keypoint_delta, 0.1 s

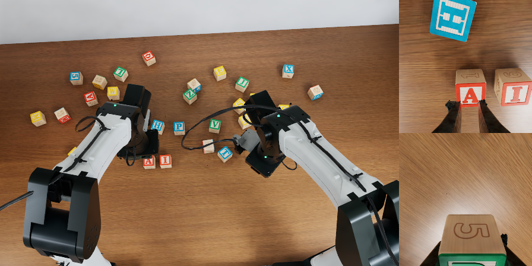R 151 822 241, 0 100 -1, 66 1 75, 29. L -158 858 282, 5 100 2, 100 -5 7, 14. Camera 924, -1 93 37, 100 1 0

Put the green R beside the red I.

R459495509501500514496499488 L480494488509497511538499514
